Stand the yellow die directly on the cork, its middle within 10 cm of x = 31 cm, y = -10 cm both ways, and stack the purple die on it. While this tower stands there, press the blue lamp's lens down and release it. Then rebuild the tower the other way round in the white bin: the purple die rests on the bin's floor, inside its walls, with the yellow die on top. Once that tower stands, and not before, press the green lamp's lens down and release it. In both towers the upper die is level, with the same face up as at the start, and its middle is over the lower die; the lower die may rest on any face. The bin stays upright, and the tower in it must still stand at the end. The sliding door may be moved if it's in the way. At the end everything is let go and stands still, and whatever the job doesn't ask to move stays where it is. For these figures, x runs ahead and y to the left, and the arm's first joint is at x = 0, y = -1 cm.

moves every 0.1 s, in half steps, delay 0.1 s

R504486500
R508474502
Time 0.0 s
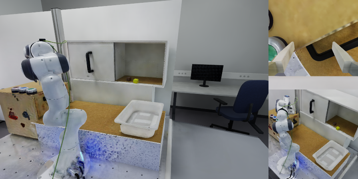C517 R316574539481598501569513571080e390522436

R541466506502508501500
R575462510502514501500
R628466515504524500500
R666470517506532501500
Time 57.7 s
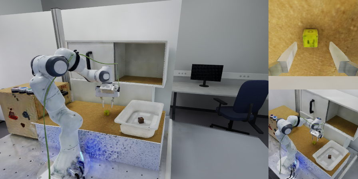C517 R447622527499599485599500489068e391521437

R487496500502506501500
R487494500502506501500
R488494501502506501500
R488494501503506499500
R488494501503506499500
R487494500502506501500
R487494499502506501500
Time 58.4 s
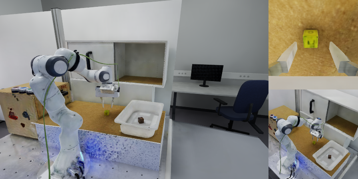C517 R447622527499599485599500489068e391521437

R487494499502506501500
R487494499
R487494499
R487494499
R489494499
R490494498
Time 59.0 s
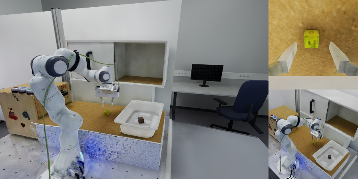C517 R446622527498599486599500487068e391521437

R492496498
R494496499
R494498499
R494498499
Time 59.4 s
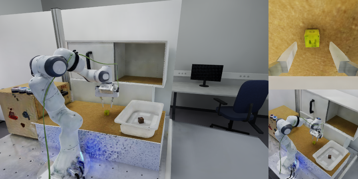C517 R446621527498599487599500486068e391521436

R494498499
R494498499
R494498499
R496498500
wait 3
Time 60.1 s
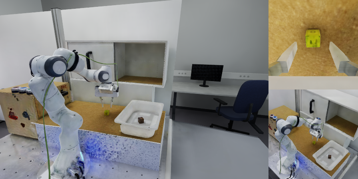C517 R445621527498599487599500486068e391521436

hold
R497514497
R498528495
R498552490
R499570493
R503572495
R505566498
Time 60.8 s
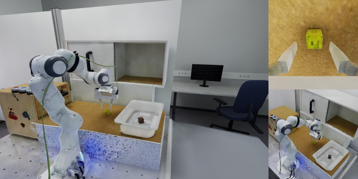C517 R444627525498599486599500486068e391521436

R508552502
R509538504
R511522505501500498460
R512508508501500498460
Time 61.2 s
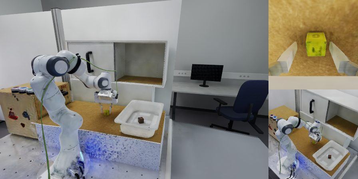C517 R443634524497599486599501486061e392521438

R513492510501500498460
R513478510501500498465
R514464513501500498465
R513452515501498498465
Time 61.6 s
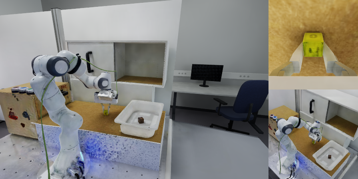C517 R443634524497599486599501486036e392521438

R511454510
R507462508
R506474505
R505484503
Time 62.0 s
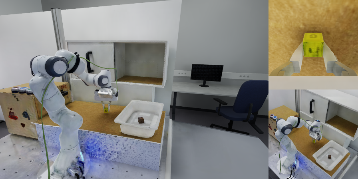C517 R444629526498599487599500486036e391521436

R505490503
R505490503
R505490503
R505490503
R505490503
R505490503
R506492505
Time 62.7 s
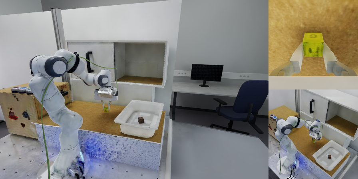C517 R444628525498599487599500485036e391521436

R505496504
R505500503
R504502502
R504504502
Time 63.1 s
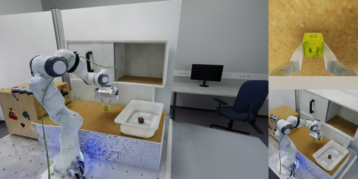C517 R444627526498599487599500486037e391521436

R504504502
R504504502
R504504502
R504504502
R504504502
R504504502
R504502502
R504502500
R504500500
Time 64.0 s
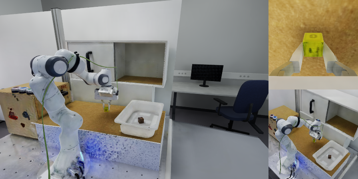C517 R444627526498599486599500486037e391521437

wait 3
R515488491
R526476486498498499490
R555450472498492499490
R579428462501490498490
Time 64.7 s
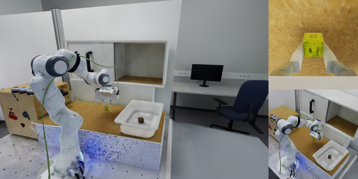C517 R446626525498599485599500487037e392521437

R608404448503486499490
R624388436503484499490
R637388427503480499490
R643392425503480499490
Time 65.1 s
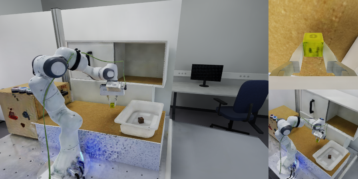C517 R461614519499599485600500495037e392521435

R650414424501478498490
R654432424500478500490
R660470426498476499490
R666502427497474501490
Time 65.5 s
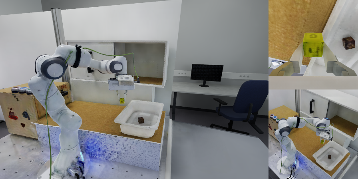C517 R483600506501599487600499506037e395521435

R661546433497474501490
R658578439498474499490
R635598452499478497490
R612604462499480497490
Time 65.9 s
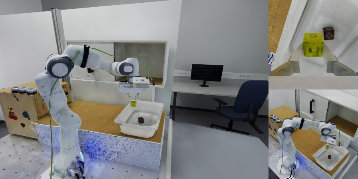C517 R505604494502599486598501518037e403521441

R575592480499486497490
R546580495502492496490
R526560505503496497490
R514548509504498495490
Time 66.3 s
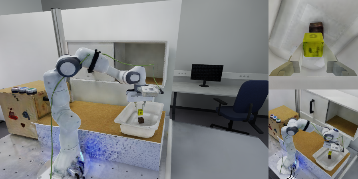C517 R516618489502599484597502524037e411522448

R506536507506498496490
R502528505508500497490
R500518504508500497490
R498514504508500497490
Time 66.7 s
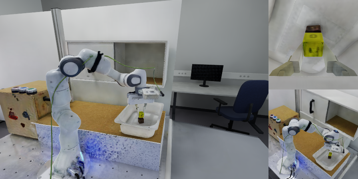C517 R517622490502598483597503525037e413522450

R498510504509500495490
R498510504509500495490
R498510504508500497490
R498510504508500497490
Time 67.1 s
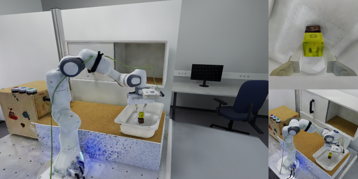C517 R517623490502599483597502525037e414522450

R498510504508500497490
R498510504508500497490
R498510504508500497490
R498510504508500497490
R497508503508500497490
R493506501
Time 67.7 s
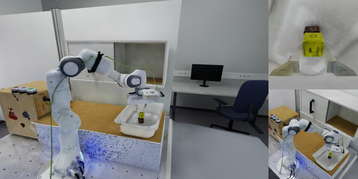C517 R518623490503599484597501525037e414522450

R493500501
R493496501
R492494503
R492492503
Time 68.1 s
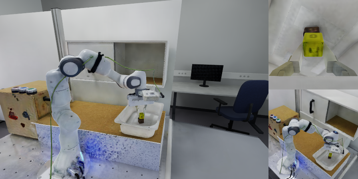C517 R518625490504599485597500525037e413522450

R492494503
R492494503
R492494503
R494494504
R495494502
R495494502
R495496502
R495496502
R495498502
R495498502
R497498501
R497498501
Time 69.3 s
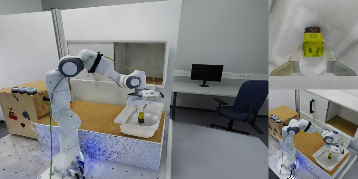C517 R517624490504599486597500525037e413522449

hold
R498500499
R497502497
R497504497
R497506497
R498508499
R498510499
R498512499
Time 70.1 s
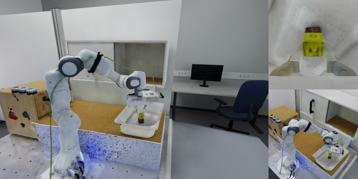C517 R517625490504599486597500525037e413522449

R500500500
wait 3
R500500500500500500532
R500500500500500500532
R500500500500500500528
R500500500500500500508
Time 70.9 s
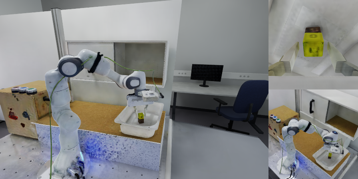C517 R517625490504599487597499525063e413522449

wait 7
R498482504
R499462506
R491436509
R482414511
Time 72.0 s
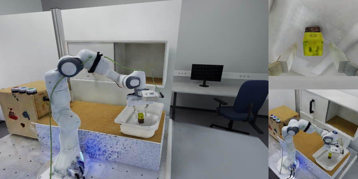C517 R517623490505599487597499525067e412522448

R447392511499498502500
R414380509
R376374506499498502460
R351370504499498502460
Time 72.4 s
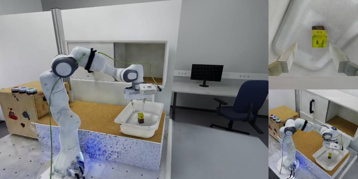C517 R511610492504599489596499527061e405521442

R330380501500498500460
R318390497498500499467
R312408497499502497480
R307420499501502498500
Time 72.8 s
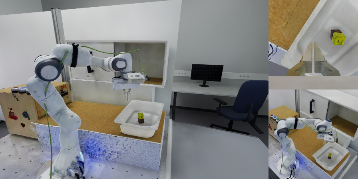C517 R488592494503600491595500530002e391523429

R302436503
R301446505
R301456507502506501500
R302462510502506501500
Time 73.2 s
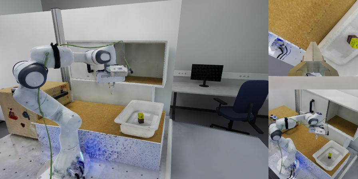C517 R459581497503600492595500532000e377529415

R302470510502506501500
R303472510500506500500
R303476510500508500500
R303478510500508500500
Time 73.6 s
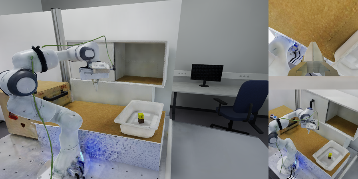C517 R430576500502600494595500532000e369537406

R305480511500508500500
R308480510500508500500
R308478510499508502500
R307474512499508502500
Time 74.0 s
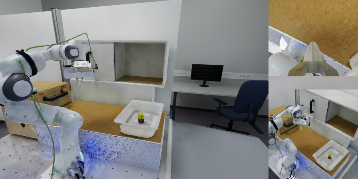C517 R400574504502600496595499531000e366543399

R306470514499506502500
R305466516497506501500
R305466516497506501500
R303466517497506501500
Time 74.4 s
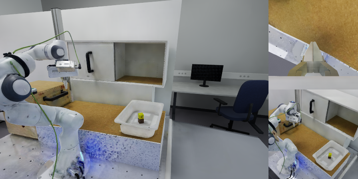C517 R371573507501600499596499529000e364546397

R302466518495506502500
R301466520495506502500
R300466522495506502500
R300464527494504504500
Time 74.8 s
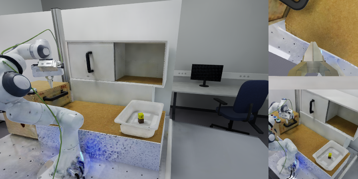C517 R342572509502600501596498528000e361545400

R307466532496504505500
R314468535496504505500
R347476531496504505500
R376482524496504505500
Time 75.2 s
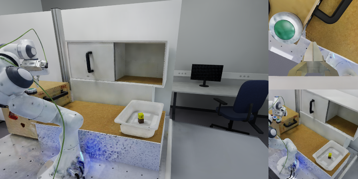C517 R314572513502600502596497527000e359541408

R420490516496504505500
R449494510496504505500
R471492504496502505500
R482490501497502505500
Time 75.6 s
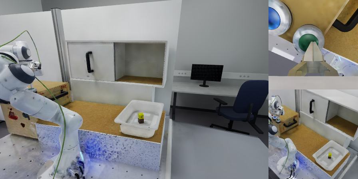C517 R303575515502600501596497526000e356539414

R485484500
R487484499
R487484499
R487484499
R487484499
R488484497
R488484497
R490484498
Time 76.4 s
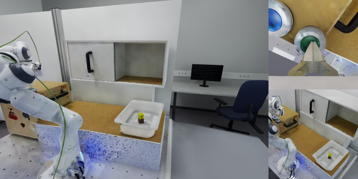C517 R303575515501600501597498526000e356539414

R490484498
R490484498
R490486498
R493488497
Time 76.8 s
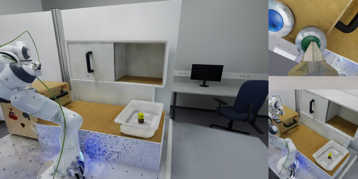C517 R302574516501600501597499525000e357538415

R497492497
R500496496
R500498496
R500498496
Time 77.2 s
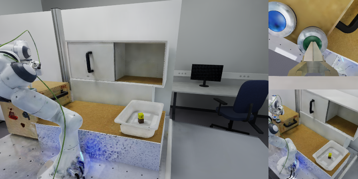C517 R301573516500600500597500525000e357538416

R500498496
R501498494
R501500494
R501500494
R501500494
R501500494
R501500494
R501500494
R501500494
R500504496
R502510496
R503514497
R503518497
R504522500
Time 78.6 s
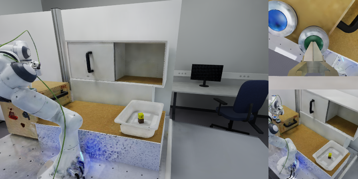C517 R301574515500600500597500526000e357538416

R506524501
R506526501
R505528503
R505526503
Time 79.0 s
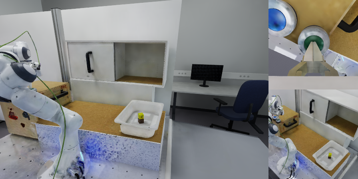C517 R301575515500600499597500526000e357538416

R505532504
R505538504
R500500500500500500500
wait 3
R502484501
R502468501
R512438503500500500540
R524412505498500499540
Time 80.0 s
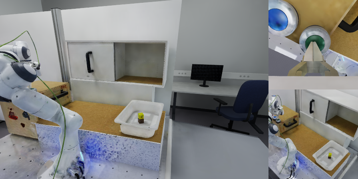C517 R300574514500600499597500526006e358537416

R538406509499500497540
R544410514499500497540
R540432514499500497535
R536452512499502497519
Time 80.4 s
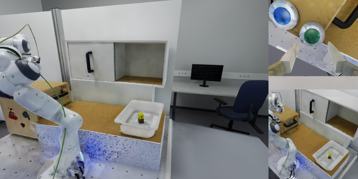C517 R303562515499600499597501526068e360535419

R529470509500502496505
R523480506
R520486505
R518490504
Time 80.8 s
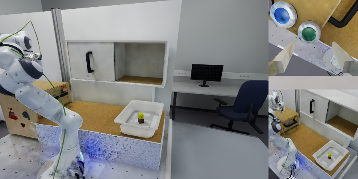C517 R304558515498600499597502526080e362533422

R520492505
R519494507
R519494507
R519494507
R519494507
R519494507
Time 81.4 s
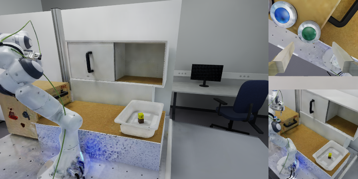C517 R305557515498600499597502526080e362533422

R515496505
R510496502
R506498501
hold
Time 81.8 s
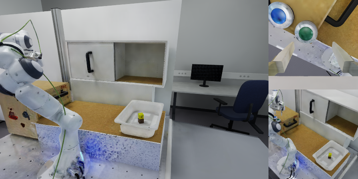C517 R306557516500600499597500525080e361533422

hold
hold
hold
hold
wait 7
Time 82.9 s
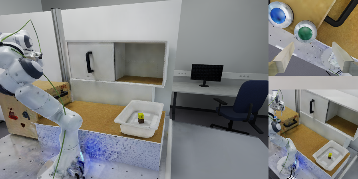C517 R307556516500600499597500525080e361533422

hold
hold
hold
hold
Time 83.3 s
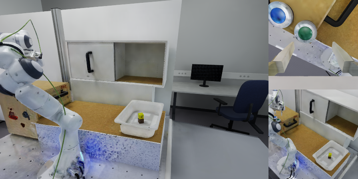C517 R307556516500600499597500525080e361533422

done
